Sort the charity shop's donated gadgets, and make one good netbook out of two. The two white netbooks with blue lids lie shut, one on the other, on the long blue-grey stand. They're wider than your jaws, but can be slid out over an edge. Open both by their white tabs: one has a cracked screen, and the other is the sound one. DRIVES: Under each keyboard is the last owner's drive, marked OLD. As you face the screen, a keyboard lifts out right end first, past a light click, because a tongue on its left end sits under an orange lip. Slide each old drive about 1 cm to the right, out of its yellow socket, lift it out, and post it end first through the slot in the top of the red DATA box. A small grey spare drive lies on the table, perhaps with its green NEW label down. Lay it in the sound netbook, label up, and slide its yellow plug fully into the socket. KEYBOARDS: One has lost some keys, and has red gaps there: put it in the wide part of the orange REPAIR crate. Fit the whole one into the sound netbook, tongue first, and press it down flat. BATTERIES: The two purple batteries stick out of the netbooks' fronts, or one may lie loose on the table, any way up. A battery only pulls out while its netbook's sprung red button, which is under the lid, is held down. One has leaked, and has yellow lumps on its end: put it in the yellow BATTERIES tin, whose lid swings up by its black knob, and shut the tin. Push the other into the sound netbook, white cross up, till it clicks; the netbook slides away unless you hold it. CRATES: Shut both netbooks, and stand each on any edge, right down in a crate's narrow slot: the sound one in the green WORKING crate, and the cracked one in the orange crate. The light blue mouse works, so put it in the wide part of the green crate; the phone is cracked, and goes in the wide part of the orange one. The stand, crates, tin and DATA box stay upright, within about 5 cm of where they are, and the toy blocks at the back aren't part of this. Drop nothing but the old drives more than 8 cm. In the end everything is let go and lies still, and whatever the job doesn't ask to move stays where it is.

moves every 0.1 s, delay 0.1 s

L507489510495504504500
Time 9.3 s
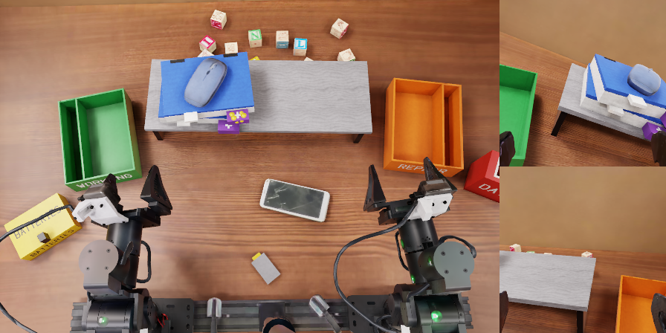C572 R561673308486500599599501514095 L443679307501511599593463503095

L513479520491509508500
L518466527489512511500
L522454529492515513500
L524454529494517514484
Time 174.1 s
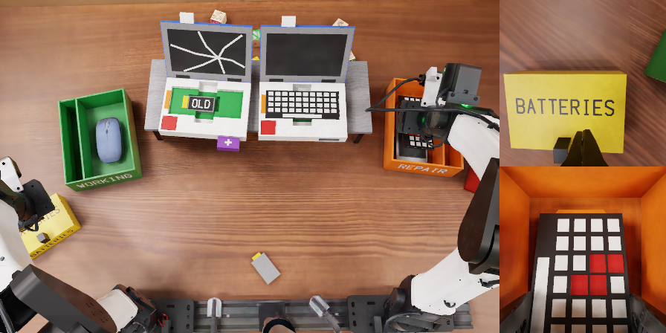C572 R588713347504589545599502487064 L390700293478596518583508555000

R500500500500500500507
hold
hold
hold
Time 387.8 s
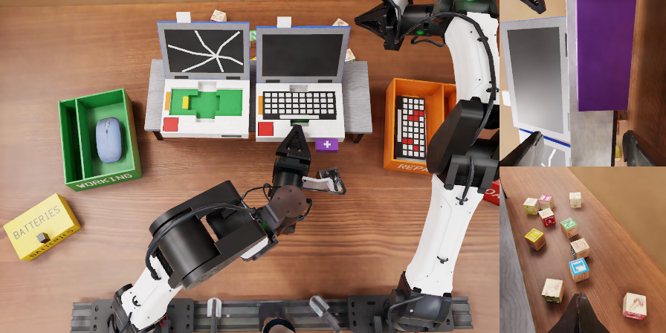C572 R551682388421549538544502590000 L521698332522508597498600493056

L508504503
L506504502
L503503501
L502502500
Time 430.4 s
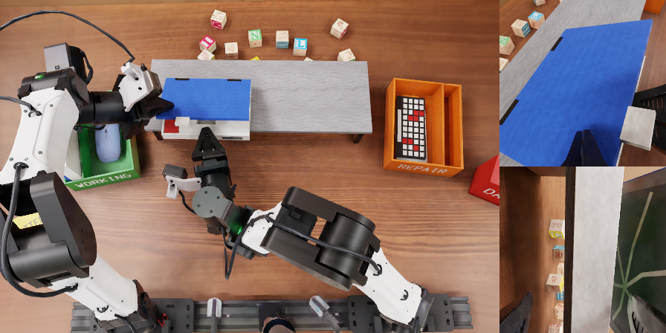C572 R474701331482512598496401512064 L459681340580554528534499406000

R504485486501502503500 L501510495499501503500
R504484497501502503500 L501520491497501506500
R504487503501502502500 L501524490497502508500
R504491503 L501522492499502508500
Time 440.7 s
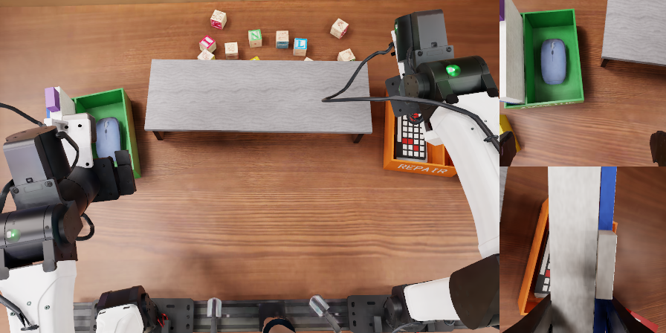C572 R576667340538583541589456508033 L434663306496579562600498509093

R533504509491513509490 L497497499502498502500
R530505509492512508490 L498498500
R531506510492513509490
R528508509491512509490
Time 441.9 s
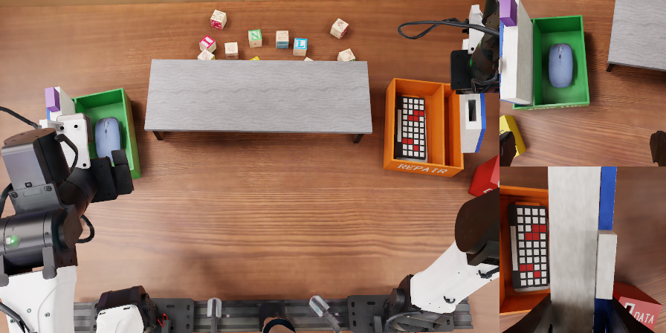C572 R598669343528594521596473489033 L433662306492577563599500512093

R501527499493501501490 L500502500
R502526499494502500490 L500502500
R502524500494501500490 L500502500
R502521499494501500490 L500502500
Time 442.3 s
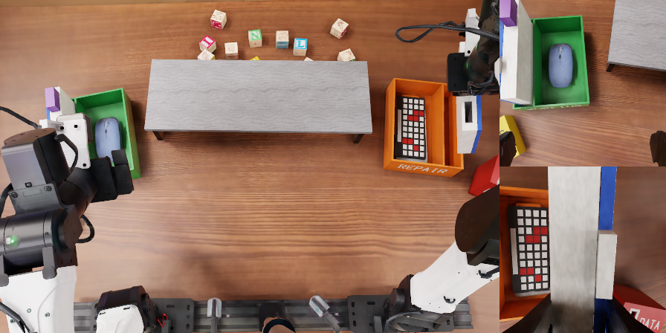C572 R598673343528594521596474489033 L433662306492577563599500512093

R501517499495501500490 L500502500
R502516499495501500490 L500502500
R502515499495501500490 L500502499
R502514499495501500490 L500502499
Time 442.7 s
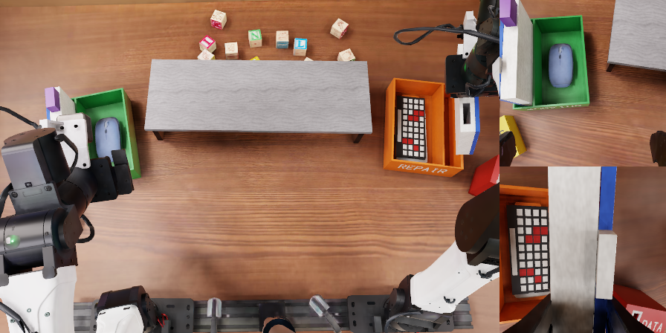C572 R598674343528594520596474489033 L433662306492577563599500512093

R502514499495501500490
R502514499495501500490
R502511499496501500490 L500502499
R501506498497501499490
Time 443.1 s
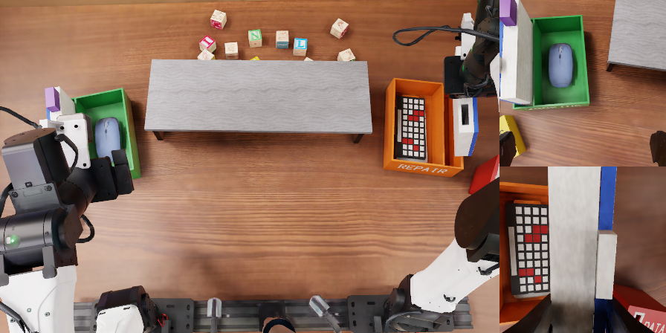C572 R598676344527595518596474490033 L433662306492577563599500512093

R501501498
R501500498
hold
hold
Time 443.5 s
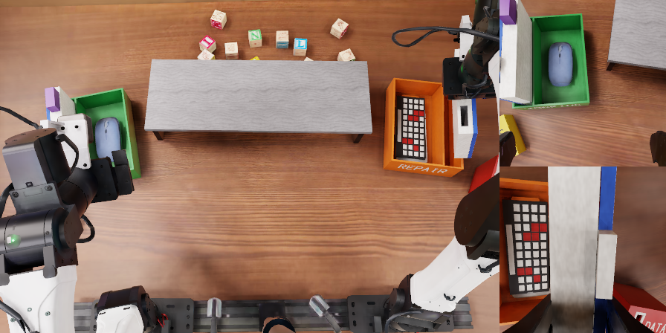C572 R598677343528595516596474490033 L433662306492577563599500512093

hold
hold
hold
hold
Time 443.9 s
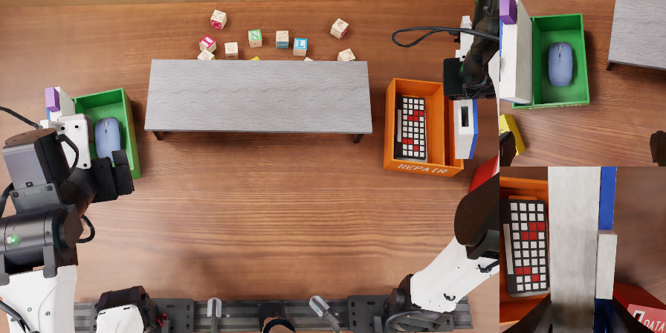C572 R599678343528595516596473489033 L433662306492577563599500512093

hold
R500504500
R502508500
R504512499501501500490
R506512500
R507510499
R508508498
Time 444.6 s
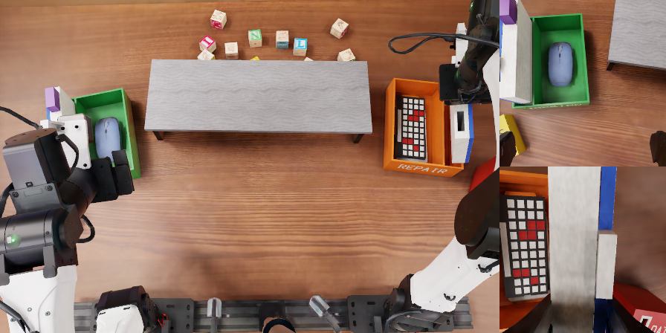C572 R599683343528595514596473489033 L433662306492577563599500512093

R506503499
R505501497
R501500497
R498500498
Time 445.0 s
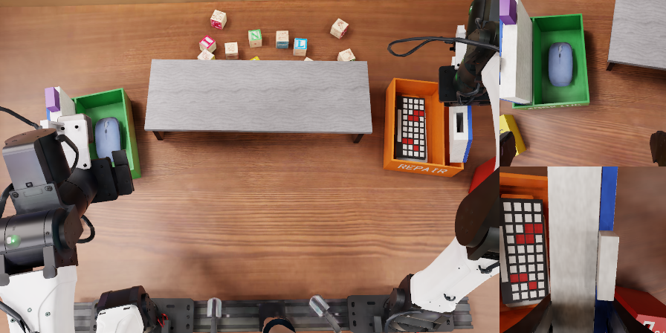C572 R600684343529594516596473488032 L433662306492577563599500512093

R494501498
R491501499
R488501499
R487501499
R487501499
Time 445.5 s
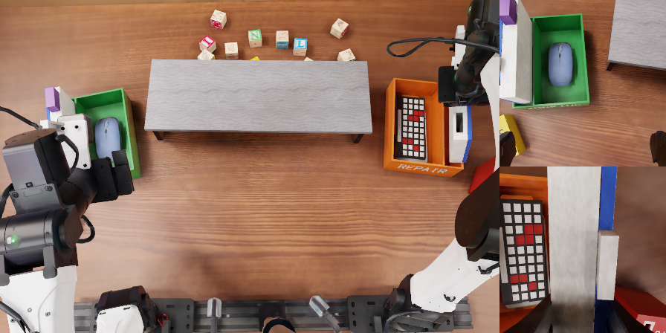C572 R599684343530594516595472488032 L433662306492577563599500512093

R489500499
R493501499500500505490
R497501499501499507490
R499502499501499510490
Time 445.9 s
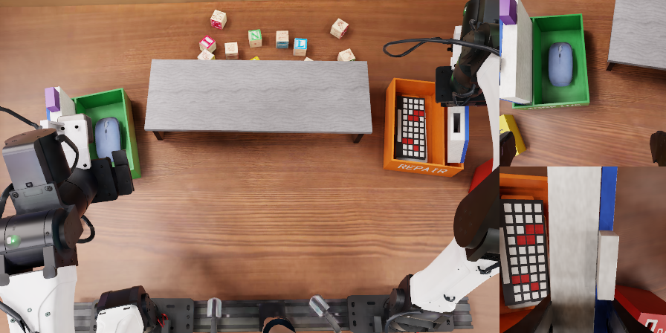C572 R599684343530594515595472487032 L433662306492577563599500512093

R500503499501499512490
R502505499501498514490
R504507499501498515490
R504510498501498515490
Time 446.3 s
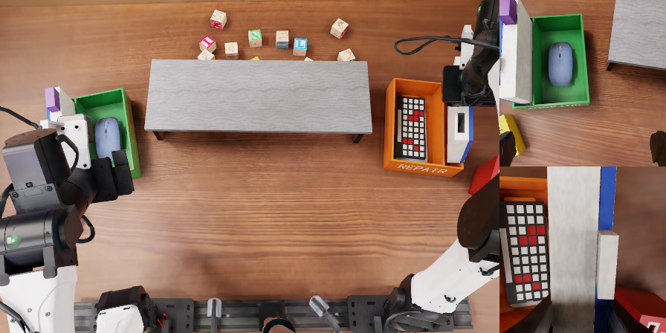C572 R601683343524595518597478485032 L433662306492577563599500512093

R504512499500498514490
R503515498499498513490
R502517498498498513490
R502519498498497513490
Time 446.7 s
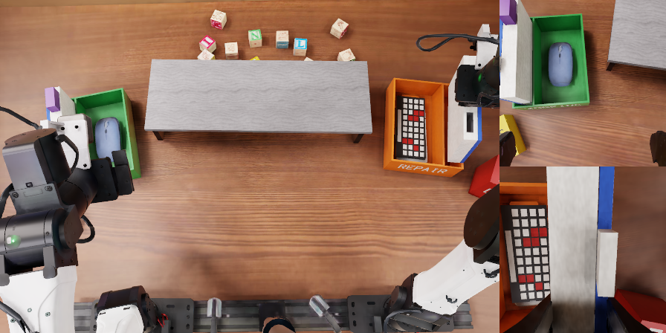C572 R603682342515597521598488484032 L433662306492577563599500512093

R502521498497497513490
R500522499496497511490
R498523499495497509490
R496523499495497507490
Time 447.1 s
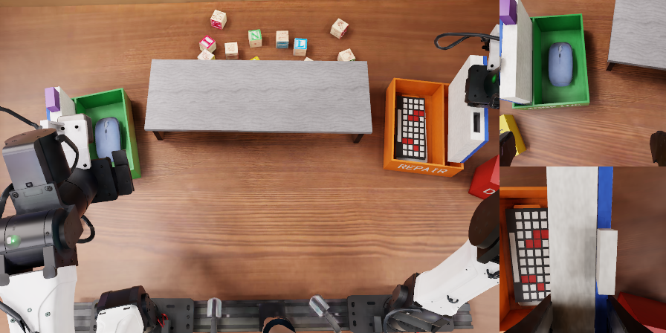C572 R606682342508597524599495484032 L433662306492577563599500512093

R495523499495497506490
R495523499494497506490
R495523499494497506490
R495523499495497506490
R495523499494497506490
R495523499494497506490
R492519499494497502490
R490514500493497498490
R488509500493497494490
R487504500493498491490
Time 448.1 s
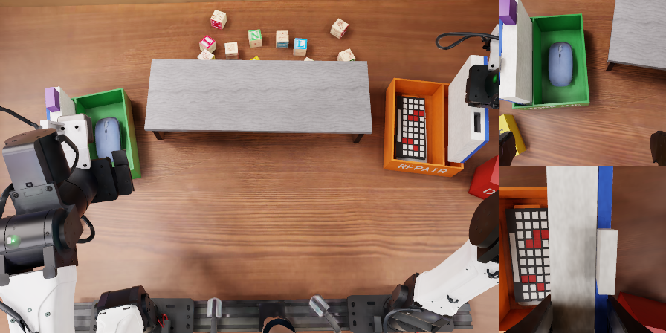C572 R605682342509597524599494484032 L433662306492577563599500512093

R487499501494499490490
R487495501495500489490
R488489503496500489490
R490485504498500488490
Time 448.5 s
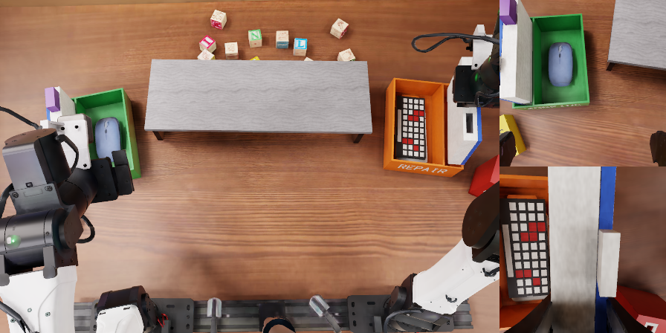C572 R602682341519597517598483487032 L433662306492577563599500512093

R495485507501501491490
R498486509503501494490
R499488509503501496490
R498489509503500497490
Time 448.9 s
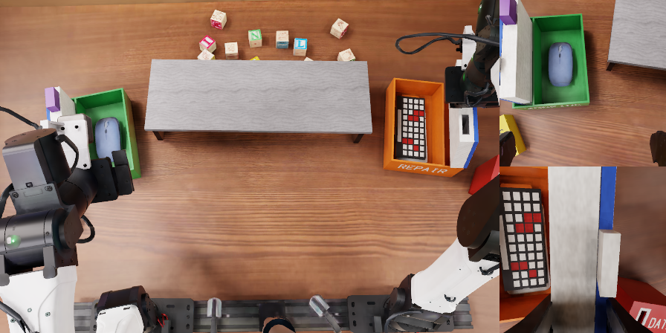C572 R600681340527596513596475487032 L433662306492577563599500512093

R497490509503499498490
R496490509503499499490
R496492507503499500490
R498495504
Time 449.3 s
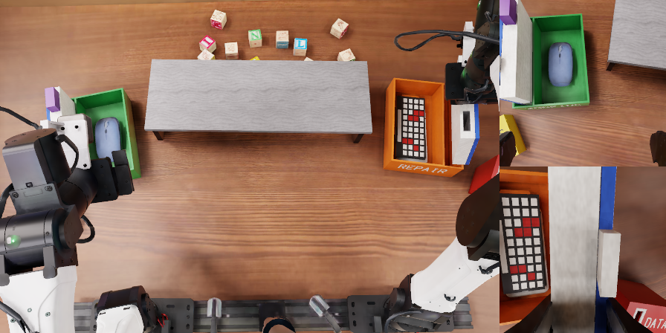C572 R600679342528595514595473487032 L433662306492577563599500512093

R499499501
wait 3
R501505501
R502510500
R503515500500499500490
R504521497
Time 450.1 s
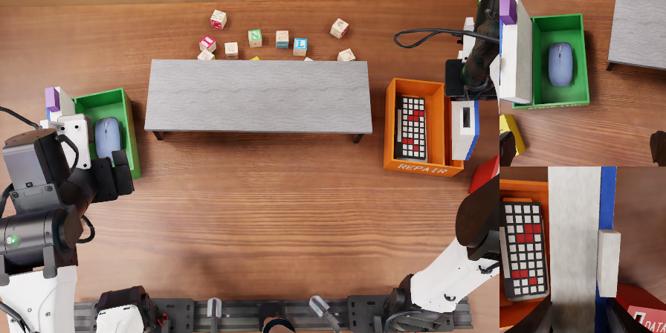C572 R600679343529594517595473486032 L433662306492577563599500512094

R503520493497498501490
R502514492497498501490
R497509494498498501490
R493508495
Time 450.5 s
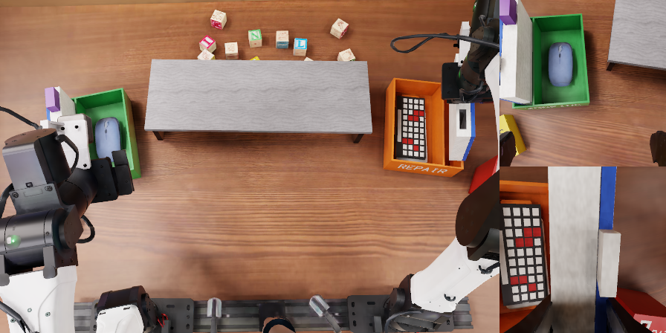C572 R600682344529594517595473487032 L433662306492577563599500512094

R492507495
R489507496
R487506497
R487506496
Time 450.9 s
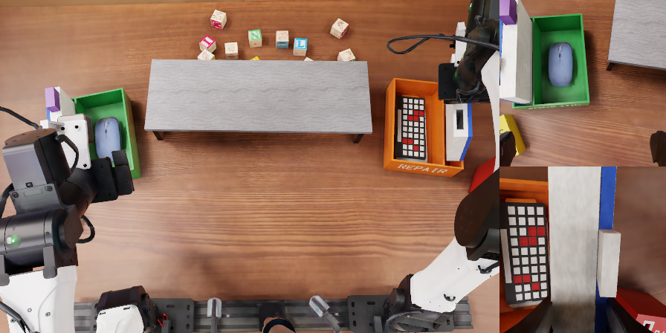C572 R598682344529594517596473488032 L433662306492577563599500512094

R492506495
R493507495
R497508494499500505490
R500509494499500507490
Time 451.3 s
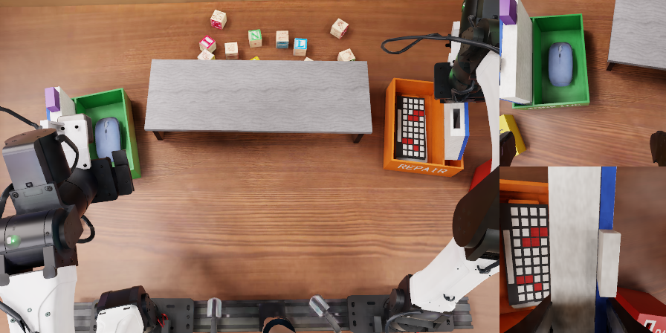C572 R597682344530594517595472488032 L433662306492577563599500512094

R502510493499500510490
R503510494500499512490
R505511494500499514490
R505512494500498515490
R504513495501498515490
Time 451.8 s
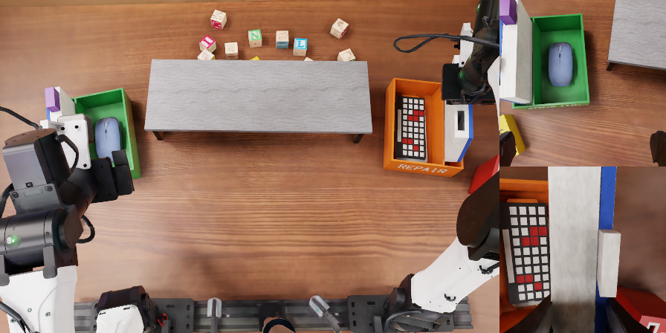C572 R600683343524596517597479486032 L433662306492577563599500512094

R504514496500497514490
R504515495500498514490
R504516496499499513490
R504514496500499512490
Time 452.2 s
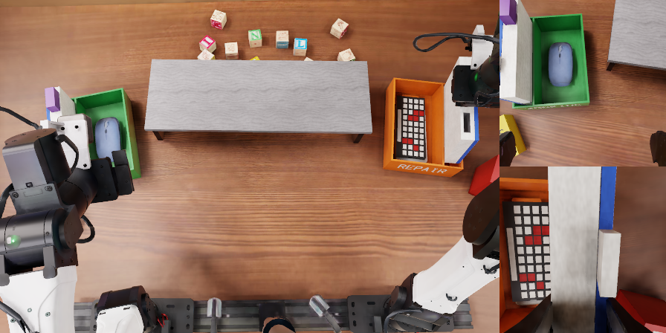C572 R602684343514597519598488487032 L433662306492577563599500512094

R504512497500498512490
R503509497501498510490
R501507498501498508490
R499504499501498506490
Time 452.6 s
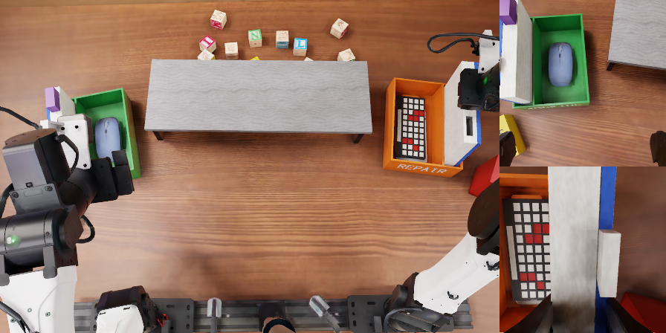C572 R604687342507598518599496486032 L433662306492577563599500512094

R498504499501498505490
R498504499501499504490
R498504499501499504490
R498504499500499504490
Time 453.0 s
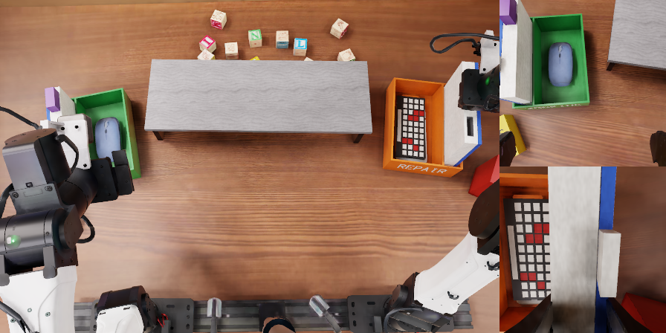C572 R605687342505598519599497487032 L433662306492577563599500512094

R497504499500499503490
R497503499
R497503499
R497503499
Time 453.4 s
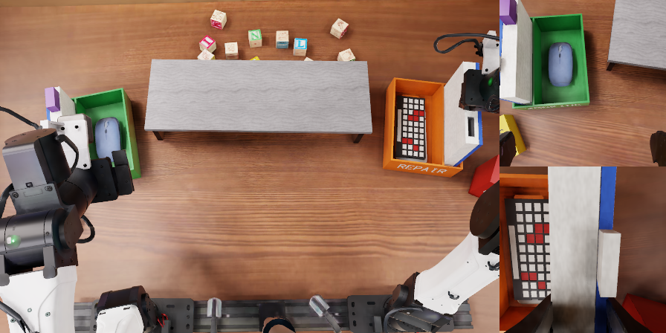C572 R605687342504598519599499487031 L433662306492577563599500512094

R497503499
R497503499
R497502499
R497501499
R497501500
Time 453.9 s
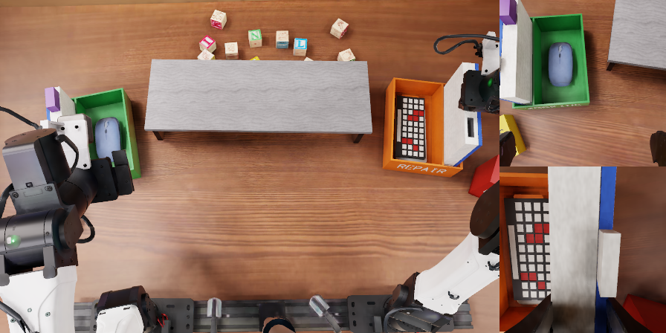C572 R605688342503598519599499487031 L433662306492577563599500512094

R498501499
hold
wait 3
R501505500500500503490
R502510500501500505490
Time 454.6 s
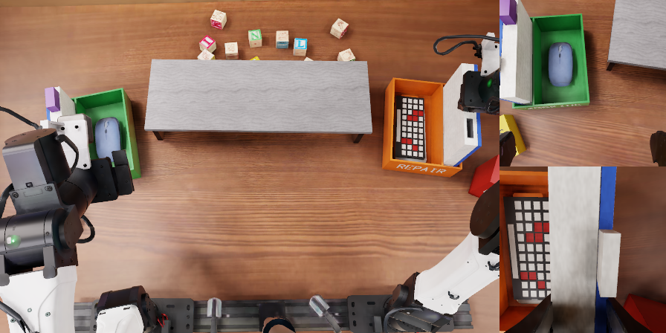C572 R605688342502598519599500487031 L433662306492577563599500512094

R501513500501500506490
R501514500500500505490
R501512501500500504490
R501510502
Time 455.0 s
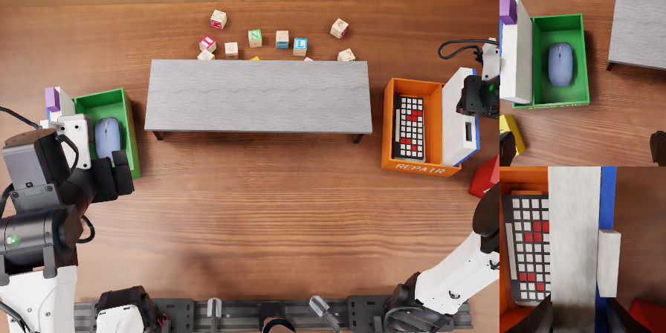C572 R605692341498598520599505487031 L433662306492577563599500512094

R500507502
R500507501
R500508501
R500508501
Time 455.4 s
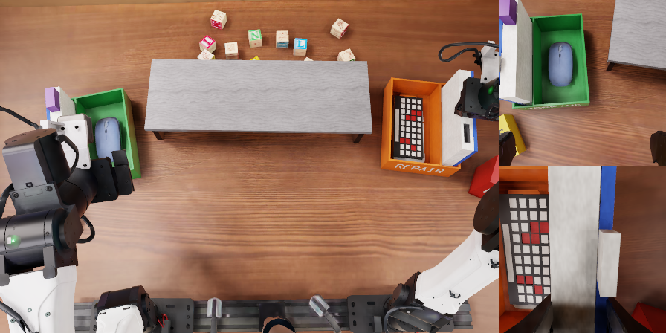C572 R605694341496598520599507487031 L433662306492577563599500512094

R500505501
R500505501
R500505501
R501505501
R501504501
R501504501
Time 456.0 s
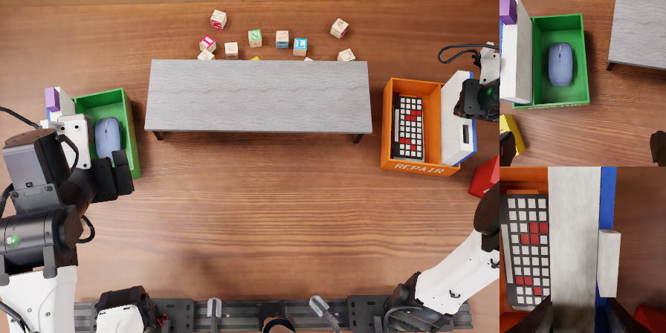C572 R605695341496598520599507487031 L433662306492577563599500512094

R501504500
R501504500
R500504499
R500504499
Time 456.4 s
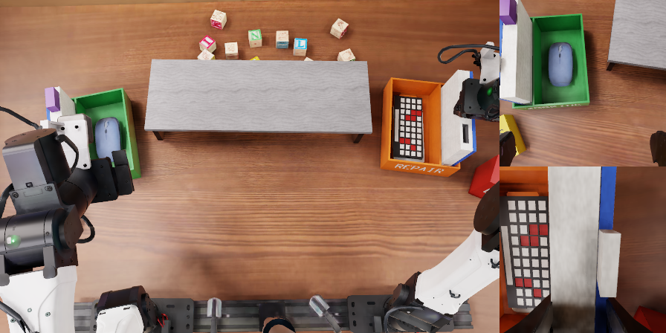C572 R605695342496598521599507487031 L433662306492577563599500512094

R500504499
R500503499
R501503499
R501503498499500500524
R501503499499500500524
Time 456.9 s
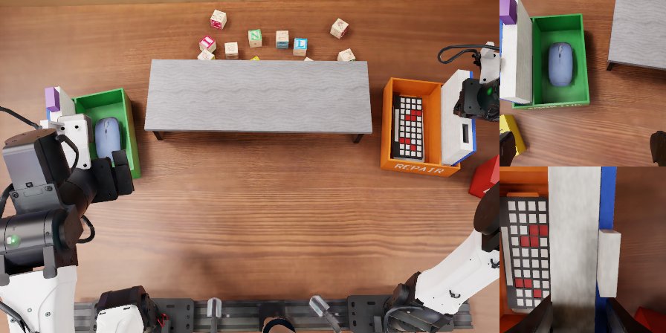C572 R605695342495598521599507487033 L433662306492577563599500512094

R500503499499500500520
R504499499
R506495499500501497500
R505495499500501497500
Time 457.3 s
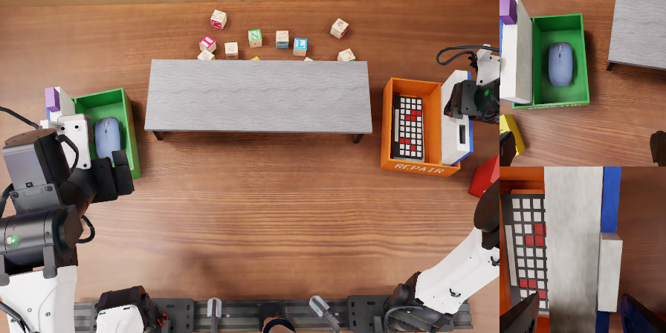C572 R604697342492598520599510488054 L433662306492577563599500512094

R505482500500500497500
R504469500501500497500
R505457504503500496500
R505452507504500496500
R505447506504500496540
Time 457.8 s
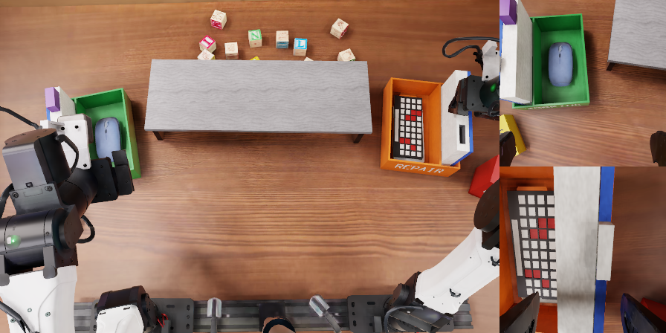C572 R604690341492598518599510487054 L433662306492577563599500512094

R505445506504500496540
R505444506504500497518
R505446505503500497500
R505466505502500498500
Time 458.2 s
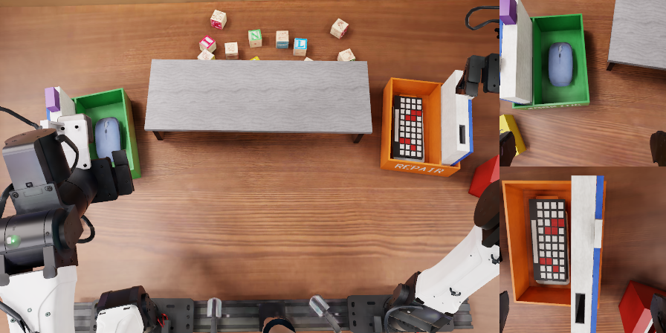C572 R605672341494598520599509487094 L433662306492577563599500512094

R505484506502500498500
R504496503
R503499501
R502497501
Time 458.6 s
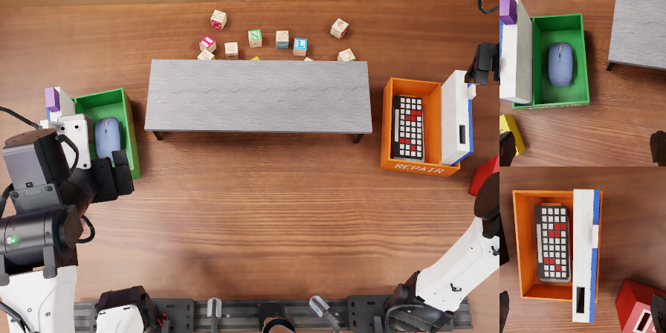C572 R605667342494598521599508487094 L433662306492577563599500512094

R502495500
R502496500
R502498500
hold
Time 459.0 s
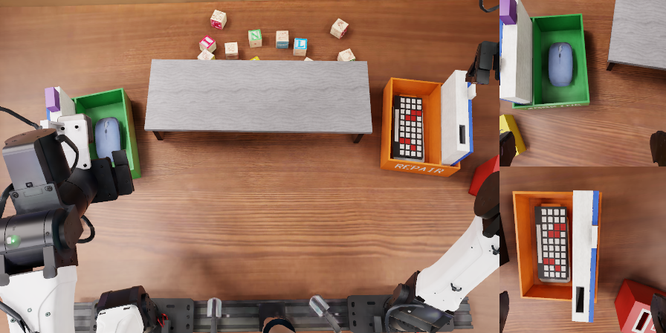C572 R605666343495597522599508488094 L433662306492577563599500512094

hold
hold
hold
hold
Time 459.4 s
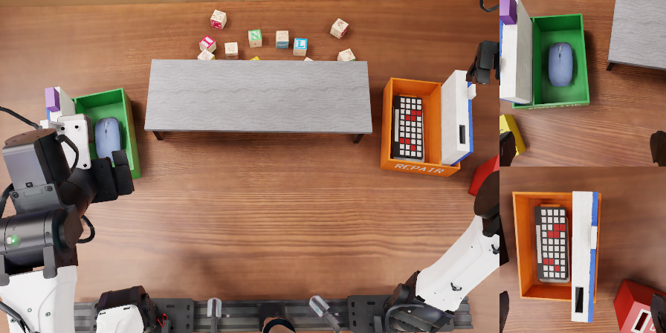C572 R606666343495597522599508488094 L433662306492577563599500512094

hold
hold
hold
hold
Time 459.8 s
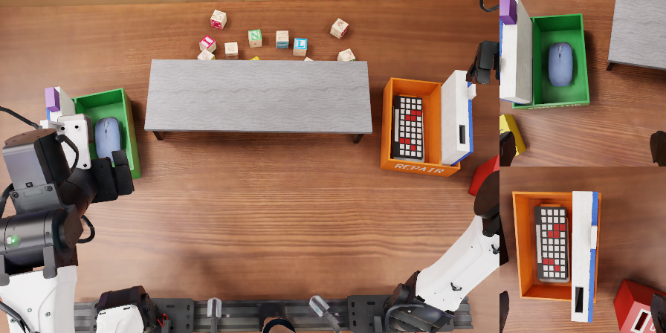C572 R606666343495597522599508488094 L433662306492577563599500512094

hold
hold
hold
hold
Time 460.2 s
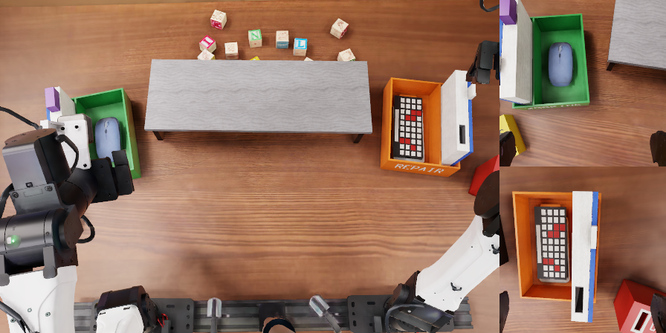C572 R606666343495597522599508488094 L433662306492577563599500512094

hold
hold
hold
hold
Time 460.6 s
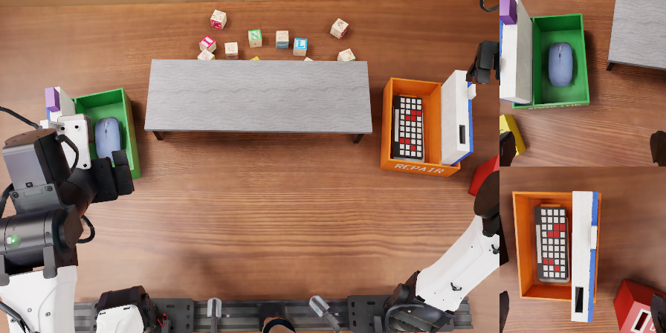C572 R606666343495597522599508488094 L433662306492577563599500512094

done
